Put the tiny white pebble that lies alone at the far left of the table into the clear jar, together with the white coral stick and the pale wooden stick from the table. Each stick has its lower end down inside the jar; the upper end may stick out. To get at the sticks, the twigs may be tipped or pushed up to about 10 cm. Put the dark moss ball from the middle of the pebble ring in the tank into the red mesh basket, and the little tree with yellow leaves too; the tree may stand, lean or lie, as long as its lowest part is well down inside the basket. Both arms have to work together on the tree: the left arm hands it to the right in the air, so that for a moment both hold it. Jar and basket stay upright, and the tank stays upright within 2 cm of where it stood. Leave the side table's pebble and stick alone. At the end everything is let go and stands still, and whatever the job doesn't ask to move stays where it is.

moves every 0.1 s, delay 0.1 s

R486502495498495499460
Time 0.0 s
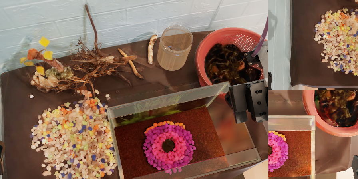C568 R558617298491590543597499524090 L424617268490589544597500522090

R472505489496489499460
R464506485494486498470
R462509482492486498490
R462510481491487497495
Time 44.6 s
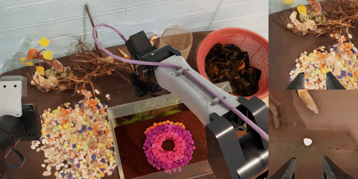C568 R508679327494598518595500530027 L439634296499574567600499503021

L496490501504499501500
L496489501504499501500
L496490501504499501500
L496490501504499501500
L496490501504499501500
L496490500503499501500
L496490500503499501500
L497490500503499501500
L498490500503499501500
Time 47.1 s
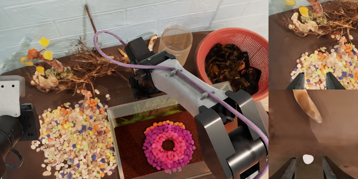C568 R507687328494598518595500530027 L438634296498574567600499504021

R499502501 L499491501503500501500
L499491501503500501500
L499491501503500501500
L499491501503500501500
L499491501503500501500
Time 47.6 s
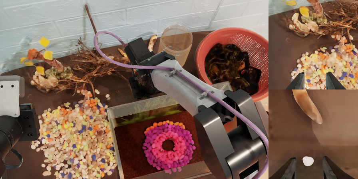C568 R507688329494598518596500530027 L438634296498574567600499504021

L499492501
L499495501
L499497501
L499498501
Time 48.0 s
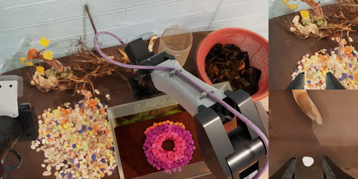C568 R507688329494598518596500530027 L438632296497572569600500504021

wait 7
R500501500499500499495
R500500500499500499495
R501501499499500499495
R502501497499500499495
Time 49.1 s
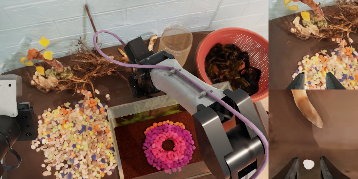C568 R507688329494598518596500529022 L437632296497572569600500504021

R502501497499500499495
R502501497499500499495
R502501497499500499495
R502501497499500499495
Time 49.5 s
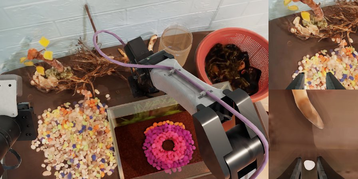C568 R507688330494598518596500529015 L437632296497572569600500504021

R503501496499500499495
R503501497499500499495
R503501497499500499495
R504501497499500499495
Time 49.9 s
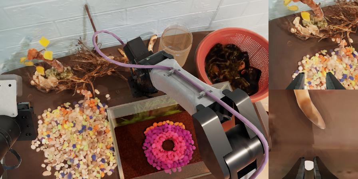C568 R506688330494598519596500529009 L437632296497572569600500504021

R504501497499500499495
R504501497499500499495
R504501497499500499508
R504501497
R504501497
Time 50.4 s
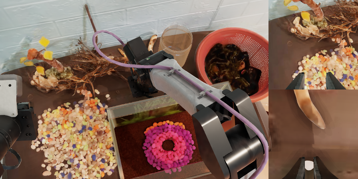C568 R506688330494598519596500529009 L437632296497572569600500504021

R503501497
R503501497
R503501497
R503501497
R503501497
R502501497
R501496499500500500500
R499491502502500501500
R498486504503500502500
R497479505505500503500
R498467504504500503500
R498454503504500503500
R497441505505500503500
R495430509507500505500
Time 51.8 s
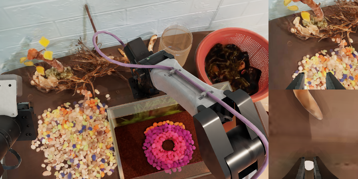C568 R508687327496599516596499529009 L437632296497572569600500504021

R498423514510499507500
R505423515510499508500
R513424519512499510500
R518425524514498512500
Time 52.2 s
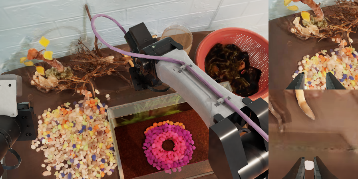C568 R509671330494598521596500529009 L437632296497572569600500504021

R519424526515497514500
R516422528516495515500
R513421529517494515500
R512422527518494515500
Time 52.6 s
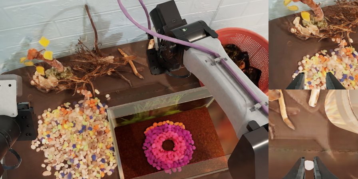C568 R519656338487594530596504527009 L437632296497572569600500504021

R513438529515496512500
R514452532513499508500
R511473531509501504500
R506493527504502501500
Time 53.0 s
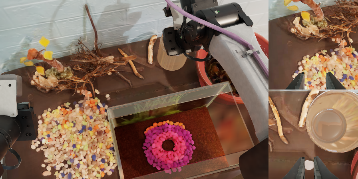C568 R526643347482589541596508526009 L437632296497572569600500504021

R503508520500503499500
R501505514
R501497513503502499500
R501489514505503500500
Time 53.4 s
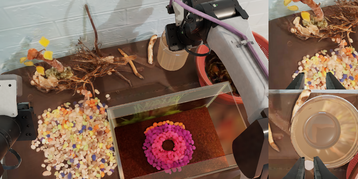C568 R529650351485592537597506523009 L437632296497572569600500504021

R500489516506503500500
R500492515505503500500
R500493514504503500500
R500492514504503501500
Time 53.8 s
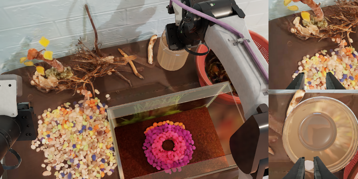C568 R530652353489592537598503521009 L437632296497572569600500504021

R500490514504503501500
R499490513504502501500
R499489512505502501500
R498487509505501502500
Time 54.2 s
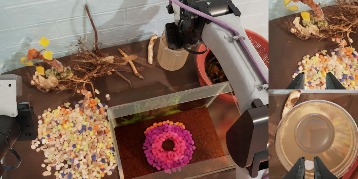C568 R531654355491593537598502519009 L437632296497572569600500504021

R498485508505501502500
R497485508505501503500
R497485508505501503500
R497485508505501503500
R497485508505500503500
R497485508505500503500
R497486508505500503500
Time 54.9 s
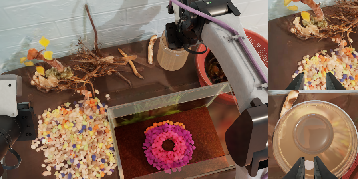C568 R531654355492593537598501518009 L437632296497572569600500504021

R497486508505500503500
R497486508505500503500
R497486508505500503500
R497486508505500503500
R497487507504500503500
R498490505503500502500
R498493503
R498497501
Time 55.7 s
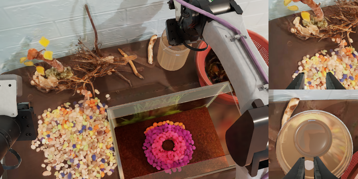C568 R531651357492591540598501517009 L437632296497572569600500504021

R498498500
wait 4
R499507504
R499515508501500500500
R499522512
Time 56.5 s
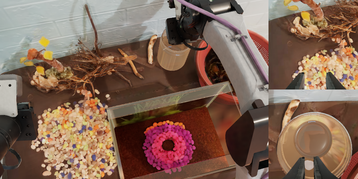C568 R531651357491591541598502517009 L437632296497572569600500504021

R500528514
R500532513
R501530511499500499500
R500522507
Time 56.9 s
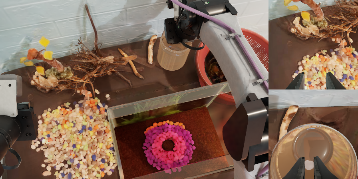C568 R531656361491590542599502517009 L437632296497572569600500504021

R500518506
R500517505
R500519504
R501518502
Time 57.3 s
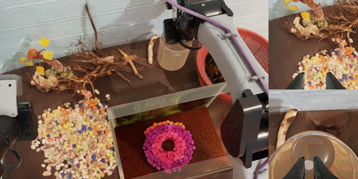C568 R530659363491590543599502517009 L437632296497572569600500504021

R501518502
R501518502
R501519503
R501518502
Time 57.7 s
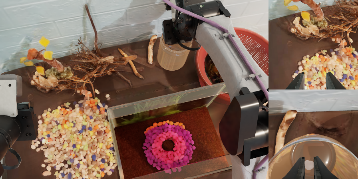C568 R530661365491590543599502517009 L437632296497572569600500504021

R502515500
R502511500
R502510500
R502510499
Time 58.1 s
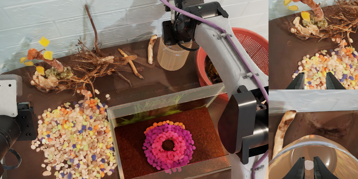C568 R530663365491590543599502517009 L437632296497572569600500504021

R501510499
R502510498
R502510498
R502510498
R502510498
R502510498
R502510498
R502510498
R502510498
R502510498
R501508499
R500506499
R500503500
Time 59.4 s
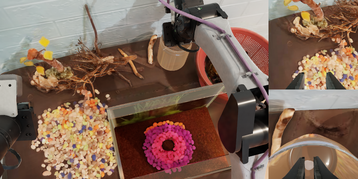C568 R530665365491590542599502516009 L437632296497572569600500504021

hold
hold
R500501500500499499514
R500501500500499499507
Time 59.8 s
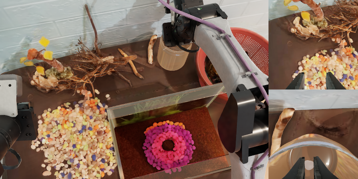C568 R530665365491590542599502516011 L437632296497572569600500504021

hold
hold
hold
hold
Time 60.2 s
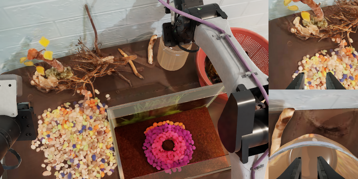C568 R530665365491590542599502517016 L437632296497572569600500504021

hold
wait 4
R500492498
R501485496
R501475493
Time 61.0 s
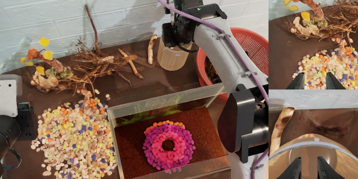C568 R530665365492591542598501517016 L437632296497572569600500504021

R502465492
R502453492
R502445490
R502439487
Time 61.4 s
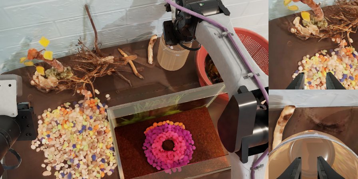C568 R531660364492591540598501517016 L437632296497572569600500504021

R503438483
R494449473502496501500
R484463463503492501500
R479476460503490501500
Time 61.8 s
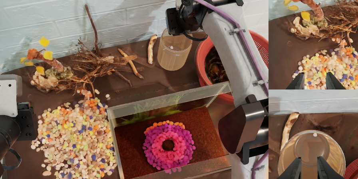C568 R531647361491590542598501518016 L437632296497572569600500504021

R469479465507488502500
R465480473511486503500
R465484475511486504500
R465491480511485503500
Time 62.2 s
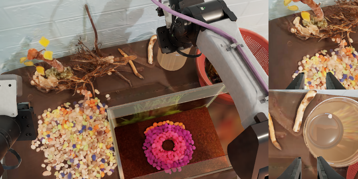C568 R523649348488591539596499530016 L437632296497572569600500504021

R466498485510485502500
R471499490509487501500
R474506495508488500500
R477510499507488499500
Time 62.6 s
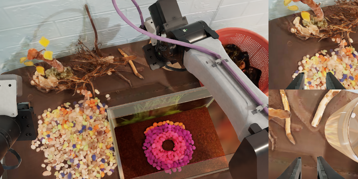C568 R514655342484590540590497543016 L437632296497572569600500504021

R482508501506490499500
R482515502504490497500
R483525502502490495500
R486526500500491495500
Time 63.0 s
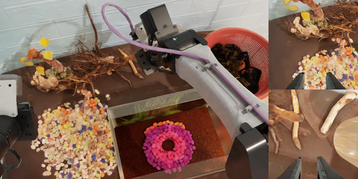C568 R509659342482589542585494552016 L437632296497572569600500504021

R488527497498491495500
R491520498498492496500
R491517498498493497500
R491512498498494498500
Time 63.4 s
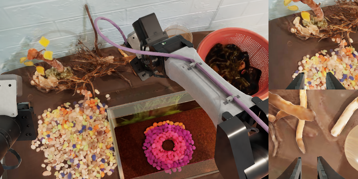C568 R506669342483592536581491559016 L437632296497572569600500504021

R491507499497494498500
R491503500497494499500
R492501498496494500500
R494504494494495500500
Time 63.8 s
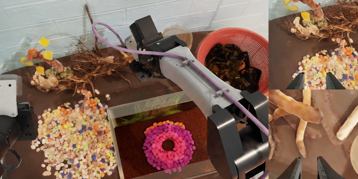C568 R505674343484593533578491562016 L437632296497572569600500504021

R495505492493495499500
R495505493493495499500
R496504493493496500500
R496501493495497500500
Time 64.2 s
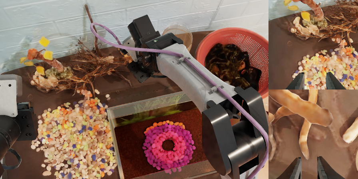C568 R504677342485595528575493566016 L437632296497572569600500504021

R497498494496498501500
R498496495498498501500
R497495497
R497495497
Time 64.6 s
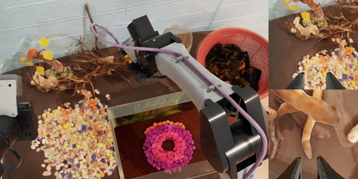C568 R504678341485596525574494567016 L437632296497572569600500504021

R497495497
R497495497
R497495497
R497495497
R497495498
R498496499
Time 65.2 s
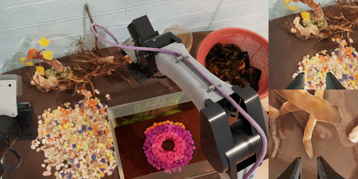C568 R504678341484596524573495568016 L437632296497572569600500504021

R498497499
R499498499
R499498499
R499498499
R499497499
R499498499
R499497499
R499498500
R499498499
R499497500
R499498500
R499497500
R499497500
R499498500
R499504501500500500508
R498511501500500500508
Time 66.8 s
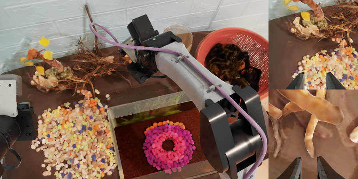C568 R504677341484596524573496568017 L437632296497572569600500504021

R498517502
R497522502
R498519501
R499518499
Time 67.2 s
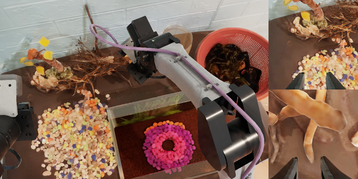C568 R503680342484596524573496568023 L437632296497572569600500504021

R498516500
R499515499
R499516499
R499516498
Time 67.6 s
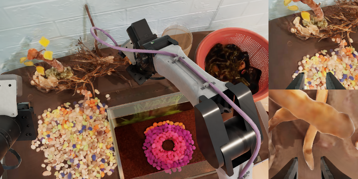C568 R503683342483596524573495568023 L437632296497572569600500504021

R499514498
R499515498
R500516497
R500515497
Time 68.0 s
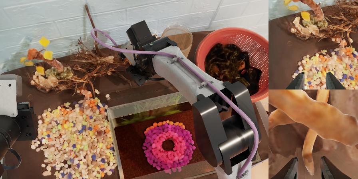C568 R503685343483596524573495568023 L437632296497572569600500504021

R500513496
R500510497
R500508497
R500508497
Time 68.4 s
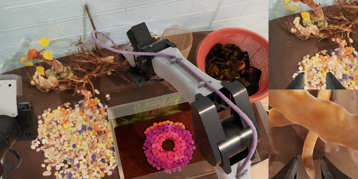C568 R503687343483596524573495568023 L437632296497572569600500504021

R500509496
R500508496
R500506497
R499505497
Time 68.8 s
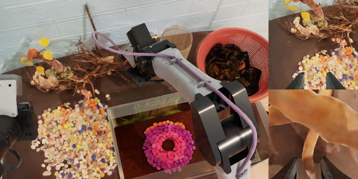C568 R503688342483596524573496568023 L437632296497572569600500504021

R499505498
R499505498
R499505498
R499504498
R499504498
R499504498
R499504498
R499504498
R500504497
R500504497499500500494
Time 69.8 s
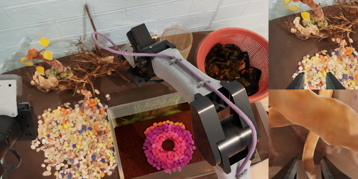C568 R503688343483595525573495568023 L437632296497572569600500504021

R501504497499500500494
R501504497499500500489
R503504498499501499490
R504504498499501499492
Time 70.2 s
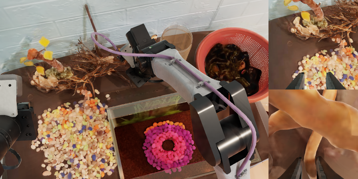C568 R502688342482595524573496569013 L437632296497572569600500504021

R505504499499501498494
R505504499499501498495
R505504499499501498495
R505504499499501498504
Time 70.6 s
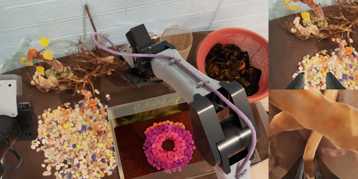C568 R501688342482595524573497569010 L437632296497572569600500504021

R505504499
R505504499
R505504499
R505504498
R504504498
R504504498
R504504498
R504504498
R504504498
R504504498
R504504498
R504504498
R504504498
R502498500500500500500
R499492502502500501500
R499486503503500501500
R498480504504500502500
R504476503505503499500
R510471502506506497500
R515467500507508495500
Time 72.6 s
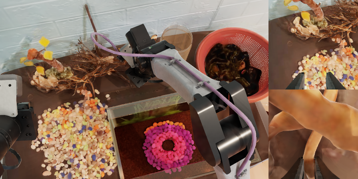C568 R502688342482595525573496568010 L437632296497572569600500504021

R519463499508510494500
R519458500509511493500
R518454501510510493500
R518451502512508493500
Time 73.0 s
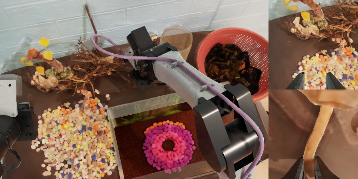C568 R507685340492596527577488563010 L437632296497572569600500504021

R520449501512506492500
R519446502513500491500
R517442504514495490500
R515439504514488488500
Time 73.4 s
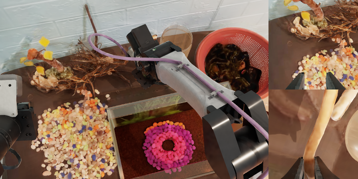C568 R512677339502594534578477559010 L437632296497572569600500504021

R514437505513484485500
R514437505511482483500
R514437506511482481500
R514433509511482480500
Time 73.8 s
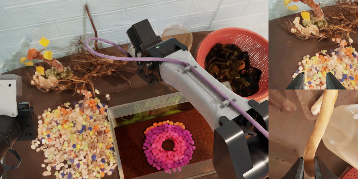C568 R516668340510591540564463567010 L437632296497572569600500504021

R516430508511483479500
R517429508510483478500
R519430506510484478500
R520430505509485477500
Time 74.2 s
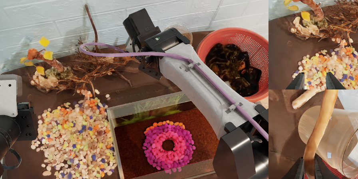C568 R519657342521586547542449575010 L437632296497572569600500504021

R520431504509485477500
R519430504510485477500
R520431503509485477500
R520430503509485476500
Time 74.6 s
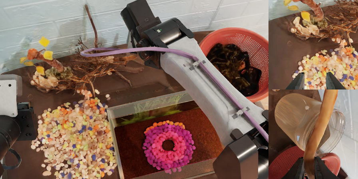C568 R523645344531579553518441578010 L437632296497572569600500504021

R520427504510485477500
R520426503511485477500
R520426502511485477500
R520426503511485477500
